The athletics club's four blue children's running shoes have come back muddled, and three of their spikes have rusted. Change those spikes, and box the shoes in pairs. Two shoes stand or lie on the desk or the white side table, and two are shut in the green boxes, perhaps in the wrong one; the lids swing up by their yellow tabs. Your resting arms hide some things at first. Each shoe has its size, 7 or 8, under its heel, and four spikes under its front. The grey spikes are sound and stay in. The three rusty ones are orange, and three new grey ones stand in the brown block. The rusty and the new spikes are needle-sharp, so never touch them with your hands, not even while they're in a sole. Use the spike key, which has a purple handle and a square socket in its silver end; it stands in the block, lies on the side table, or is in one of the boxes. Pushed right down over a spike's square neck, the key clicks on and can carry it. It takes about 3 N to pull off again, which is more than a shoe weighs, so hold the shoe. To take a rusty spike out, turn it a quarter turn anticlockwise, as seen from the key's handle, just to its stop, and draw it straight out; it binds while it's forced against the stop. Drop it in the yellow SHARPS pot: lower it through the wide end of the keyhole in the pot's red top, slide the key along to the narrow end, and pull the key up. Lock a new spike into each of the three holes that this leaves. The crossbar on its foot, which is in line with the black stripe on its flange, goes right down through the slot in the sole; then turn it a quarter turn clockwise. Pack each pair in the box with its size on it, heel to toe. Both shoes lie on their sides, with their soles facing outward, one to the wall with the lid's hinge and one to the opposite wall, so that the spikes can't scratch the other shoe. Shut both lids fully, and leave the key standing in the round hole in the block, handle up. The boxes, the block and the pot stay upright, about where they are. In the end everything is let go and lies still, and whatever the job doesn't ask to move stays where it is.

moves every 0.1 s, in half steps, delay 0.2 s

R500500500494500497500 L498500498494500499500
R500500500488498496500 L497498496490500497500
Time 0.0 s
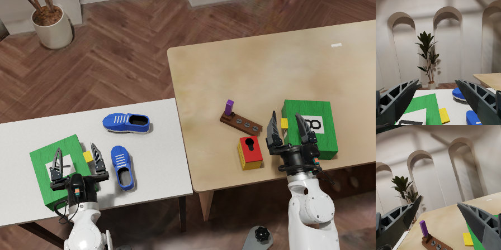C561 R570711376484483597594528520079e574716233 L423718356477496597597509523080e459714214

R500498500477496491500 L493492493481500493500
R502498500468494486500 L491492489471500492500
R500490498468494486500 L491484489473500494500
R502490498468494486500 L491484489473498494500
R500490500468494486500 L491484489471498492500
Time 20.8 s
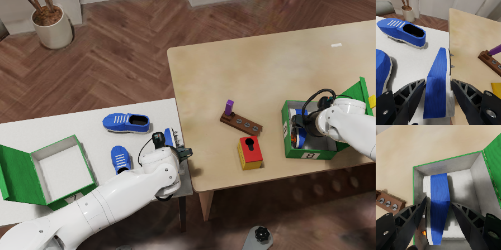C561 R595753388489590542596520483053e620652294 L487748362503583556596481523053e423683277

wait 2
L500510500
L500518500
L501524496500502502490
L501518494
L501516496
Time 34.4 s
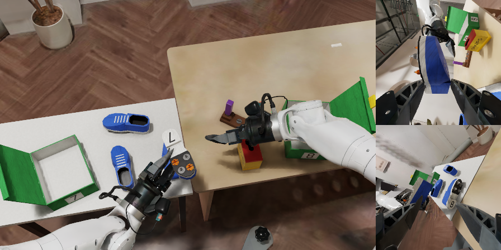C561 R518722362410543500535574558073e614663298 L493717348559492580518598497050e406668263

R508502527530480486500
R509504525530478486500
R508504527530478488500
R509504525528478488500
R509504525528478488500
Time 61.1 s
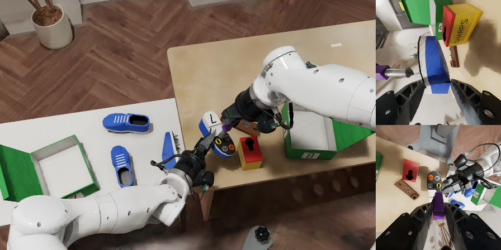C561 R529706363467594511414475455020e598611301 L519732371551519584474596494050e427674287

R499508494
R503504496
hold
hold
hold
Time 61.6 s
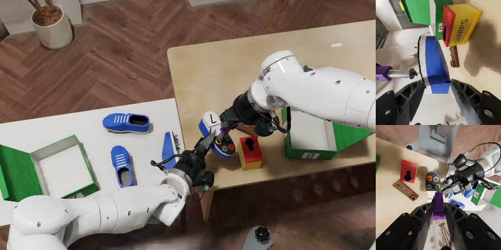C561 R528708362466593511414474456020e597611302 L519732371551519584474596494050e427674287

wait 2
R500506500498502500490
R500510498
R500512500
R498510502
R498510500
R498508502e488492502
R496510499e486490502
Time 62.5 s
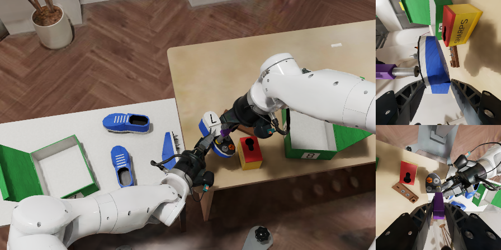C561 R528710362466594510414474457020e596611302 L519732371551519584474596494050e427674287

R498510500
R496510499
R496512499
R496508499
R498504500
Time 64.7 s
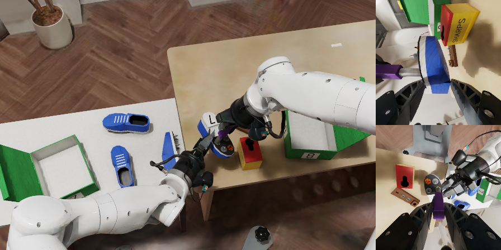C561 R527713362469594511406471483020e591610304 L518734371551520584473596493050e427674287

R503502496473598492490 L504496499
R502502498473594492490e476508513 L504496499
R500502498473590492490e486518516 L504496501
R498502500474590495490
R498504500474590495490
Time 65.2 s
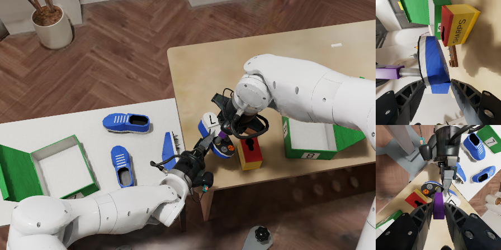C561 R527713362485599507430484569020e581606305 L519733371551520584474596493050e427674287

R496504499476590495490
R496502501486550496490
R496502503497508496490e493514509
R497498504502486498490e504506503
R498496502506472503490
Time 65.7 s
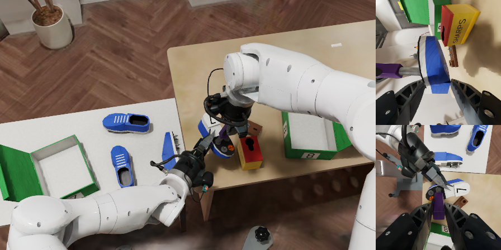C561 R527713362492600498478500597020e577610308 L519733371551520584474596493050e427674287

R502490502506482503490
R504484501
R504478501 L498504498
R506474501 L496508497
R505466505 L494514497
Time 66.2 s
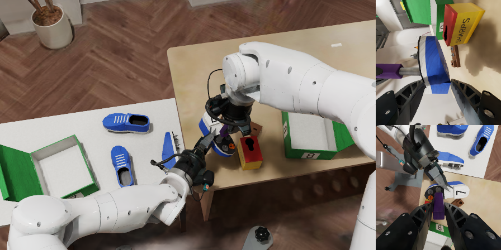C561 R528711362492600500466498594020e578609307 L520731372552518584475597495050e427674287

R507458505 L490518497
R522470499502494502490 L490518499
R535486493504490503490 L492508501
R538496489504492503490 L494504501
R528494490502494502490 L498504500
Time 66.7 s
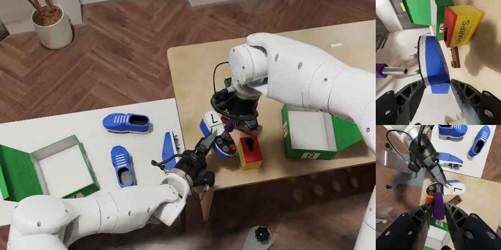C561 R533705362492600500463497593020e581606305 L520732371552519583474596494050e427674287

R517502492502496500490
R511508495502496500490
R507510495e518508500
R507508495500498502490e518510500
R505510493500498502490
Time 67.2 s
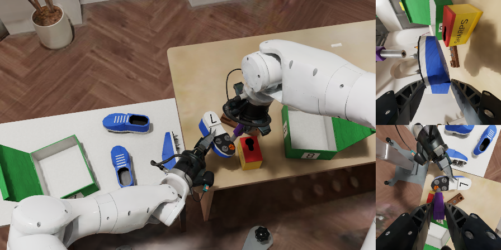C561 R537707360492600502459495591020e586605303 L519732371551519584474596494050e427674287

R505510495502496502490
R505508495
R504502499
hold
hold
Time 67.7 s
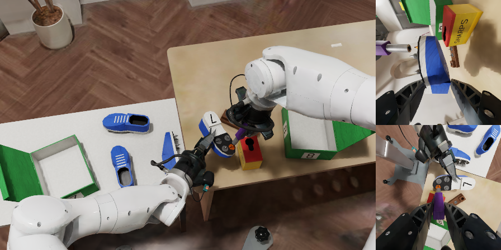C561 R538709359491600502457494590020e589606303 L519732371551519584474596494050e427674287

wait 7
R498506498500498498490
R499512496
R495516495
R495520495
R495518495
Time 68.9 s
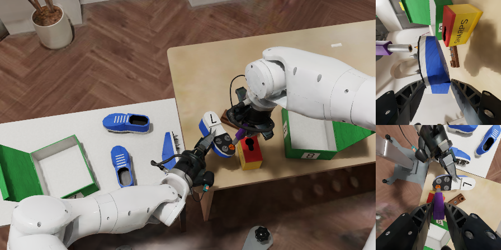C561 R538710359491600503457494590020e588607303 L519732371551519584474596494050e427674287

R495518495
R496512497
R496510497
R496512497
R496512497
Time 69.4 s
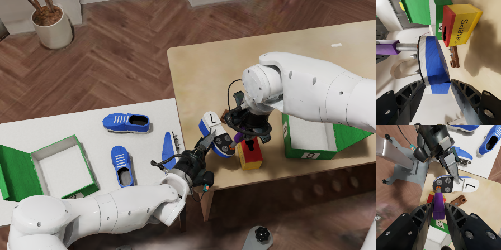C561 R537713358491600502457494590020e588608304 L519733371551519584474596494050e427674287

R496512497 L502496500
R496508497 L502494500
R498504498 L502494500
R498502498 L500496500
R498502498 L500496500
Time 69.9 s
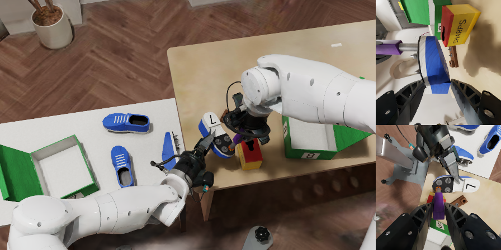C561 R537715358491600502457494590020e587609304 L519733371551520584474596493050e427674287

hold
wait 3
R500502498512454502490
R500502498522408505490
R503500496523396507490 L504496501
R503500496525398507490e555514483 L504496501
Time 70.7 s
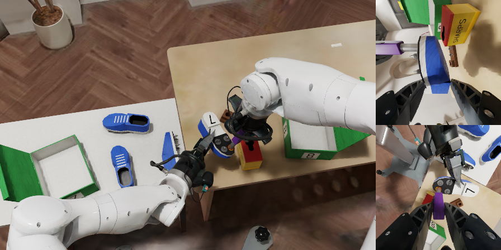C561 R536715359488599508428486568020e590609303 L519733371551520584474596493050e427674287

R503500494525398507490e562526486 L502496500
R503500494523400509490
R503502496521398509490
R503502496523398507490
R504502497515440508490e543544494
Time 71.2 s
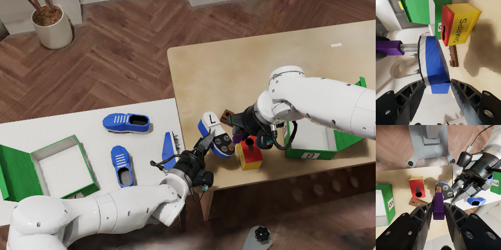C561 R537715359472595512406476475020e602613300 L519733371551520584474596494050e427674287

R507502495507476509490e530524490
R506496497499502506490
R504490499496508499490
R504486501
R506484501 L498504502
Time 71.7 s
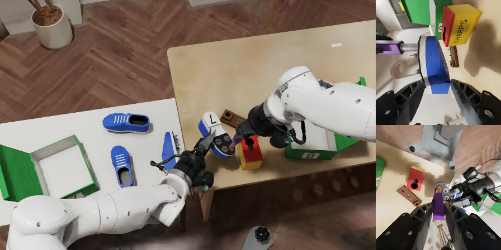C561 R537714358465593511416474453020e608618298 L519732371552519583474596494050e427674287

R506478501 L496508501
R508474503e495476489 L496510499
R509466505e494470485 L496508499
R513460508 L496508497
R516484514504496497490 L498506498
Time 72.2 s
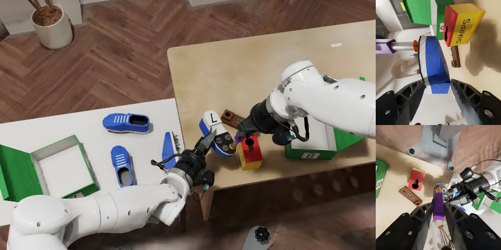C561 R539709358465593510416473453020e607615297 L519732372552519584474596495050e427674287

R517512520505492493490 L498504498
R525536526506488485490e471496520
R526544530507484481490e460494525
R521530521504490486490
R518526518503494490490
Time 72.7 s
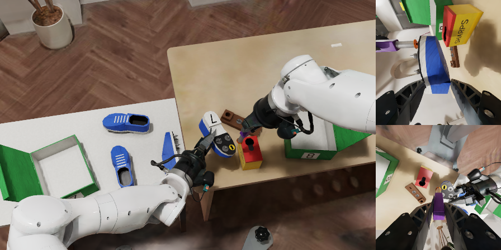C561 R543713362473596511419484443020e604613299 L519732371552519584474596494050e427674287

R519526521506490489490
R518528518506490489490e468492514
R514522516505494491490e466486512
R515510512503496492490
R511506511503498496490
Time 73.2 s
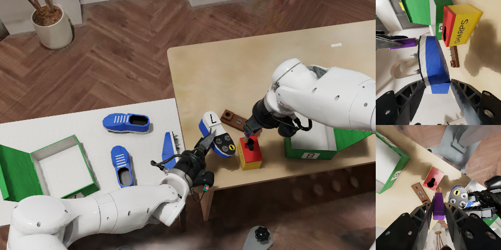C561 R547720366481597513423493437020e598613303 L519732371551519584474596494050e427674287

R509508511503498496490
R509510511503496494490e477492507
R509508511503496494490e473488506
R513508512503496494490
R512508514503498494490
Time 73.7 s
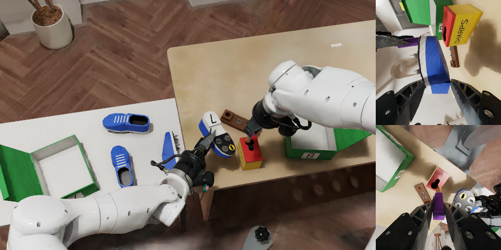C561 R549723368484598513425497434020e594613304 L519732371551519584474596494050e427674287

R507504509
R503500506
R503498504
R503498504
R503498504
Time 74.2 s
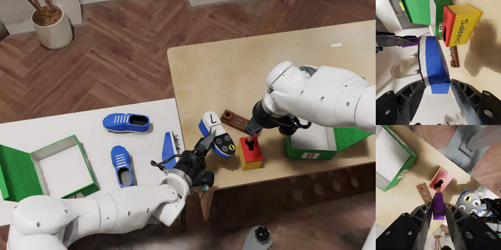C561 R550724369486598514426499433020e592613305 L519732371551519584474596494050e427674287

R503498504
R504498503
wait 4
R502512500
R502524500
R502528500
R500524500
R500518502
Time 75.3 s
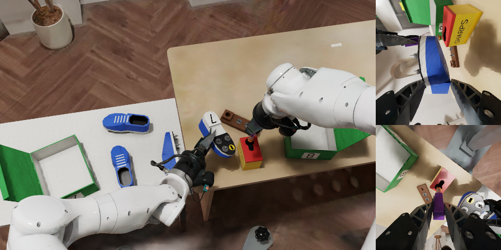C561 R550727369487598514425500433020e592614306 L519732371551519584474596494050e427674287

R498516500
R498514500
R498516500
R498516502
R498518500
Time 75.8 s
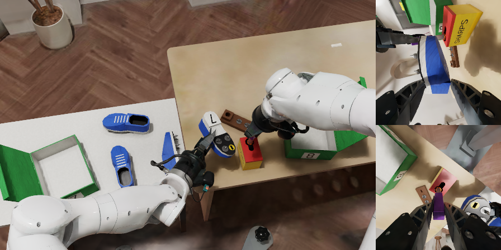C561 R551731369487598514425500434020e591616307 L519732371551519584474596494050e427674287

R498518498
R499516496
R499510490
R500506482
R501504478
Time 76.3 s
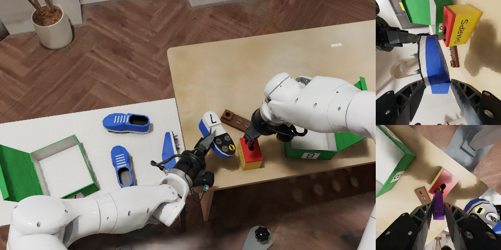C561 R551735369487598515425500433020e591617308 L519732371551519584474596494050e427674287

R501500480
R500500482
R500498486
R499492492
R498486498
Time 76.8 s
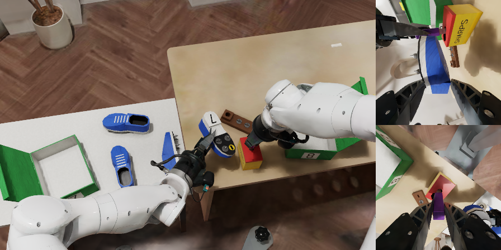C561 R551735364487598514426500433020e593616307 L519732371551519584474596494050e427674287

R500480500
R498476498
R498464500
R498454500
R499468522502492502490
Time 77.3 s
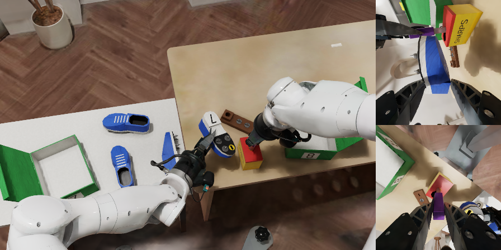C561 R552730364487598514426500433020e594614305 L519732371551519584474596494050e427674287

R500490542502484502490
R504506559502482500490
R499512566500480500490
R501518571500478500490
R501522567500480500490
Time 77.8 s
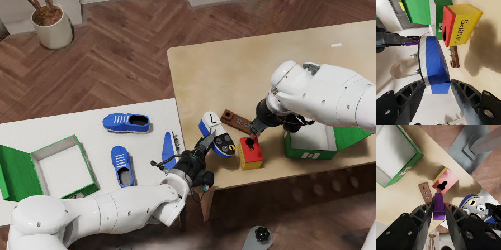C561 R552726374484598513435500424020e591616307 L519732371551519584474596494050e427674287

R501518540500488500490
R502516533500490498490
R501514536500488500490
R501514536502488500490
R503514527500492500490
